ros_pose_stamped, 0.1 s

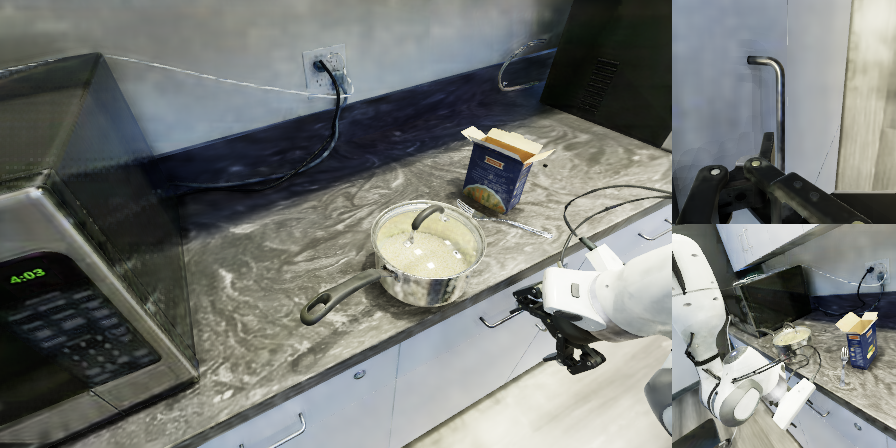R 461 35 -120, 36 -1 -93, -93 2 -36, 88. Camera 323 458 466, 69 -29 -67, -45 -89 -8
pose: {position: {x: 0.4607, y: 0.0353, z: -0.1202}, orientation: {x: -0.687, y: 0.704, z: -0.130, w: 0.126}}
gripper: {position: 0.0878}

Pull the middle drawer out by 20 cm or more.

pose: {position: {x: 0.4621, y: 0.0369, z: -0.1209}, orientation: {x: -0.688, y: 0.703, z: -0.130, w: 0.129}}
